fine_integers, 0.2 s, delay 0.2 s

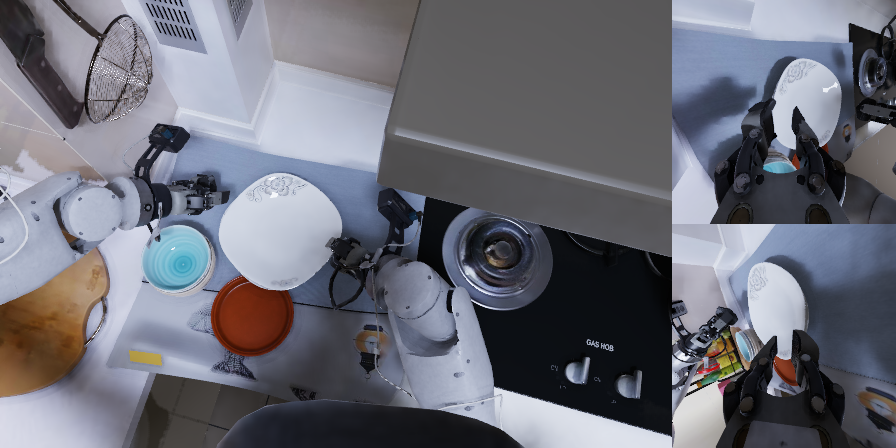R 441 48 96, 46 57 -68, -23 -67 -71, 19. L 509 265 100, 44 -57 -70, -26 -82 50, 20. Camera 193 15 957, 32 4 -95, 12 -99 0
44068,4774,9631,-23141,5120,-4616,1922,50898,26463,9989,24514,-1644,6938,1995

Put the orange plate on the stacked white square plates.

41962,5684,8807,-23517,4362,-4261,1968,47708,26837,11930,25008,-833,6791,4164
